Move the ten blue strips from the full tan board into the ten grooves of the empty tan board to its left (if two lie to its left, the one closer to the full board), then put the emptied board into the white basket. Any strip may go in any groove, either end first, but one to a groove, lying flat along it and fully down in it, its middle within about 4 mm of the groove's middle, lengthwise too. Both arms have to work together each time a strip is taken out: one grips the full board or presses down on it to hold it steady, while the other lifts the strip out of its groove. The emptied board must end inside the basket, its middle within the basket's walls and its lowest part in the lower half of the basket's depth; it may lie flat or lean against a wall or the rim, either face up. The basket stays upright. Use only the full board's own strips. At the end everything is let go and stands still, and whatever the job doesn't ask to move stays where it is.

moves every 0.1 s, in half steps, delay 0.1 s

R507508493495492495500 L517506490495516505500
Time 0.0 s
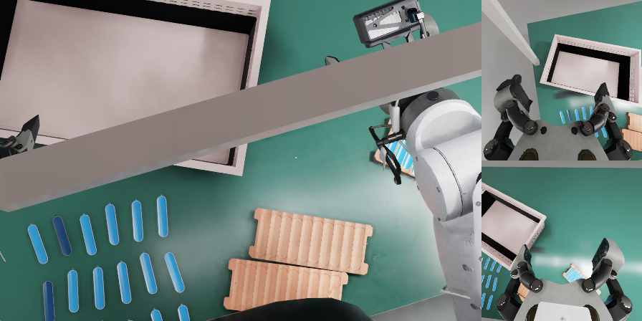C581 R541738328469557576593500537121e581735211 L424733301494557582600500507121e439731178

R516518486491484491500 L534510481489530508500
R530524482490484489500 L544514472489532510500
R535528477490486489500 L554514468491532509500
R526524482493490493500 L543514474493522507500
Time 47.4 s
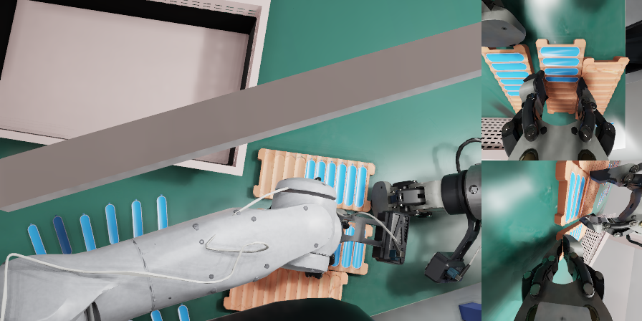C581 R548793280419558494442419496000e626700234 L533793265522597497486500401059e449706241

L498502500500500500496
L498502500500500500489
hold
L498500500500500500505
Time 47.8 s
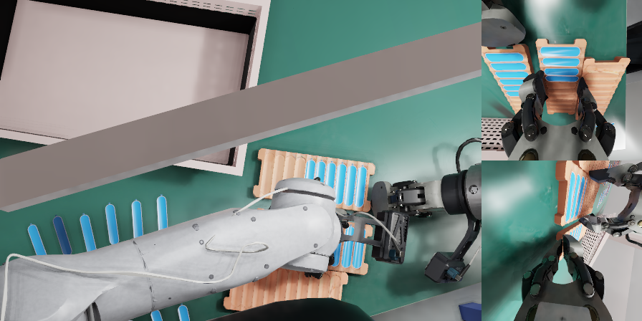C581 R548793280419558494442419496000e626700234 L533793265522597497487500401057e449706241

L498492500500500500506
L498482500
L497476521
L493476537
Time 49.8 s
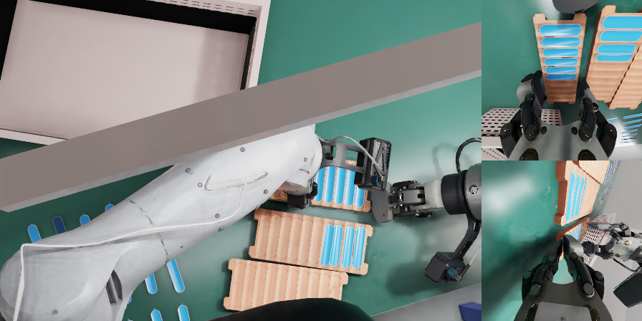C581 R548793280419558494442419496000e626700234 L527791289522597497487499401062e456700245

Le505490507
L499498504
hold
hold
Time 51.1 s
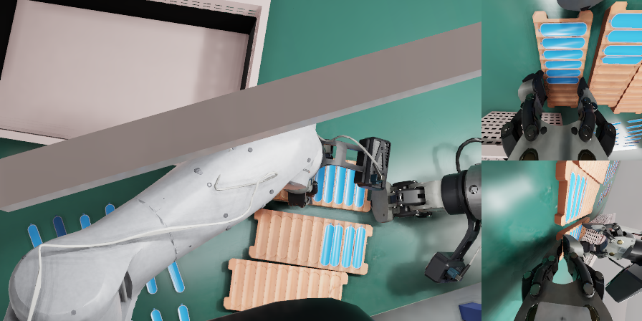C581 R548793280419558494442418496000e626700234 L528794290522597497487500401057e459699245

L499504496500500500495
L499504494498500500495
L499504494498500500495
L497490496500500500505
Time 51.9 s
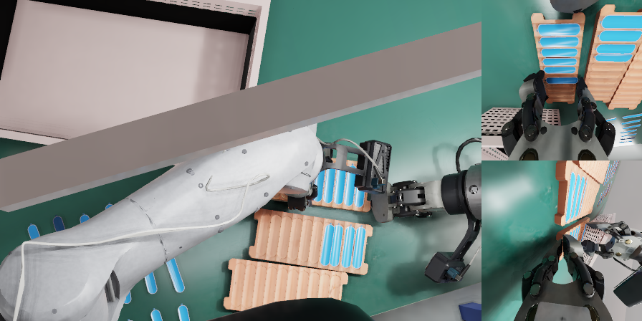C581 R548793280419558494442418496000e626700234 L527790287521598497487500401056e454699245

L508488438e463506497
L507492451
R500502500 L503500461
L501504464
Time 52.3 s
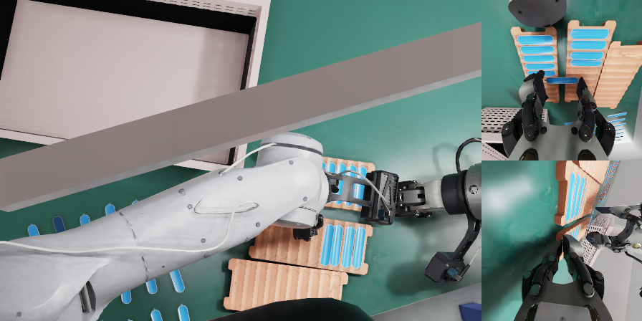C581 R548793280419558494442418496000e626700234 L529788276522597497487500401056e448701245

R500500500 L503508461
L502506471498502500500
L501504478
L498502486
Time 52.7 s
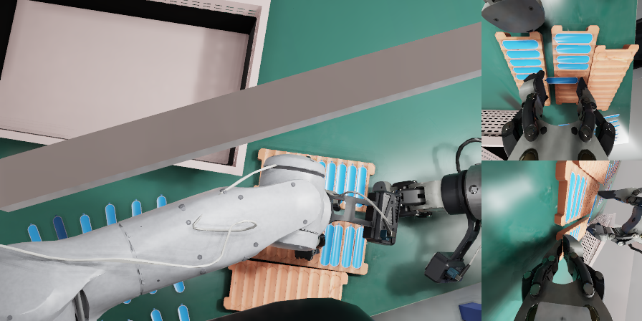C581 R548793280419558494442419496000e626700234 L530789271522597496486499401056e447702244

L498504488
L498506488
L500506486
L500506486
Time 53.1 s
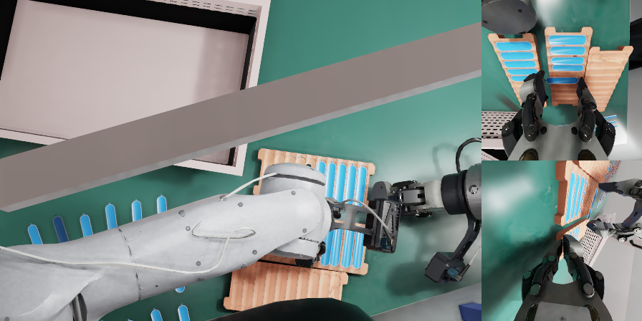C581 R548793280419558494442419496000e626700234 L530790268522597496486499401056e446703243

L500506488
L499504492
L497502496
hold
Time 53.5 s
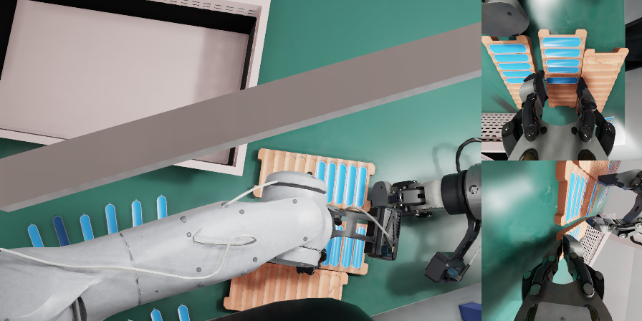C581 R548793280419558494442419496000e626700234 L530790266522597496486499401056e446704242

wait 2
L498510498502502500500
L497520496
L497518496
L500510500
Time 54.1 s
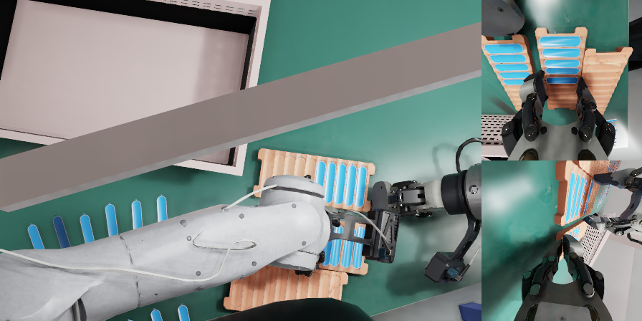C581 R548793280419558494442419496000e626700234 L530793266522597497485500401056e446704242

L502504500500500500514
hold
L502500500500502500496
L502500500500502500489
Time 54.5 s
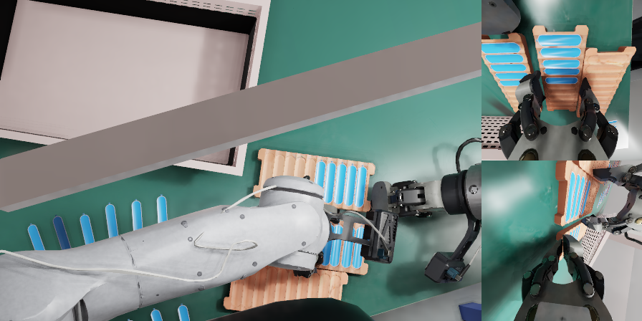C581 R548793280419558494442419496000e626700234 L529794265522598497485500401064e446705242

hold
L500500500498500500505
L500490498498500500506
L500482500
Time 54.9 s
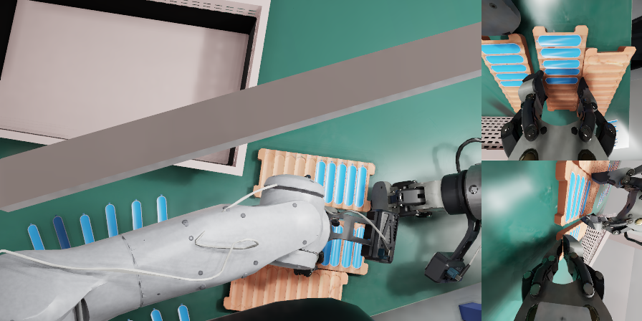C581 R548793280419558494442419496000e626700234 L530793265522598496485499401062e446704242

L503478520
L501478538
L504480558502498500500
L505484566
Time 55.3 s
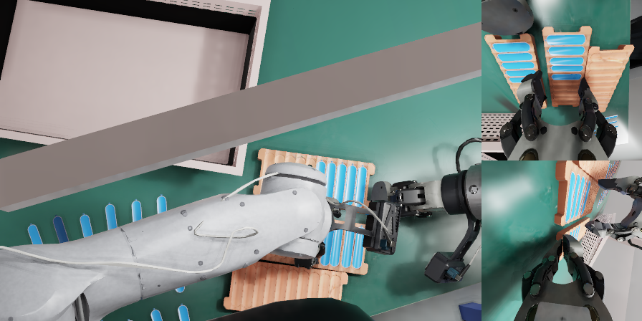C581 R548793280419558494442419496000e626700234 L530790269522597495485499401063e447703243

L503488552
L502496544
L504502540e526500498
L502502540e526500498
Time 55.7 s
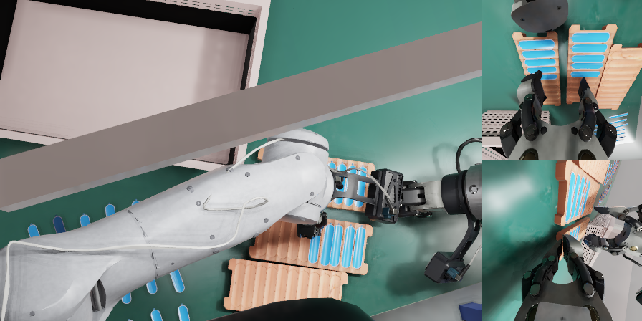C581 R548793280419558494442419496000e626700234 L530789281521598496485500401063e452700245

L506504527500496500500
L503502522
L502500514
L500500516
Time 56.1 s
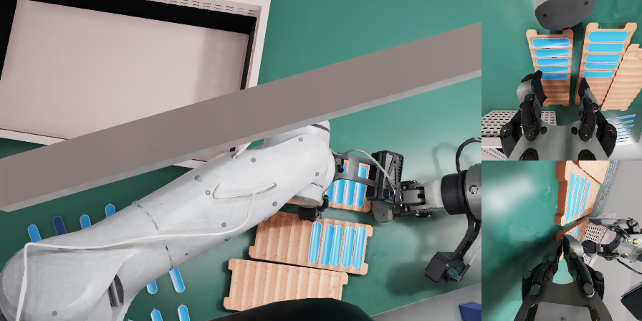C581 R548793280419558494442419496000e626700234 L531790285522598496487499401063e457700245

L502502516
L501504518
L500504516
L500504516
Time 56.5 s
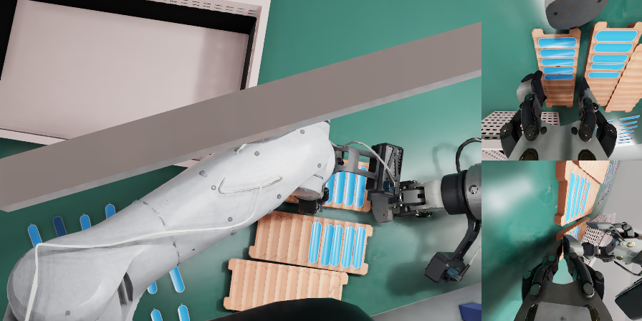C581 R548793280419558494442419496000e626700234 L531791287522598496487499401063e459699245

L499500510
L499498504
hold
hold
